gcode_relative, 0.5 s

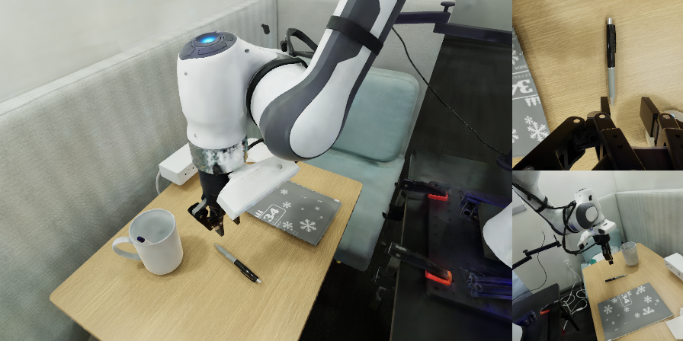R 504 162 133, -1 0 -100, 39 92 -1, 35. Camera 308 478 604, 29 -68 -67, -92 -39 0

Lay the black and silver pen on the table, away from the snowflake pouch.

G91 G1 X-8.4 Y-2.3 Z-36.7 A0.3 B0.1 C-0.1 S36.4
